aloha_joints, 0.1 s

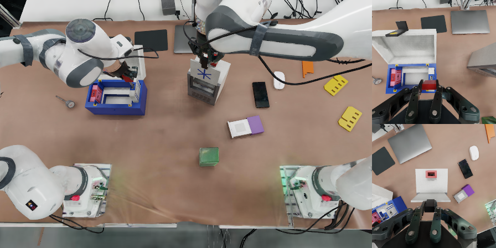R joints 23 20 32 -87 -13 104 83, 433 -30 335, 0 0 -100, -44 -90 0, 27. L joints -43 -16 13 -146 15 142 -41, 428 300 244, 24 2 -97, -2 -100 -2, 36. Camera -16 32 933, 31 2 -95, 0 -100 -2
[-0.746, -0.272, 0.227, -2.542, 0.270, 2.474, -0.709, 0.42, 0.393, 0.348, 0.558, -1.516, -0.223, 1.820, 1.445, 0.31]

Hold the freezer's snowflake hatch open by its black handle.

[-0.742, -0.253, 0.227, -2.561, 0.283, 2.513, -0.723, 0.00, 0.393, 0.348, 0.558, -1.516, -0.223, 1.820, 1.445, 0.00]
